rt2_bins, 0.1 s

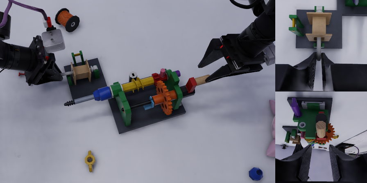R 346 -186 166, -6 33 -94, -95 -31 -5, 34. L 391 182 69, 23 -76 -61, -95 -32 5, 8. Camera 3 12 706, 47 -5 -88, -1 -100 5

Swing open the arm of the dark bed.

0 128 128 128 128 128 128 158 130 122 135 138 131 128 255
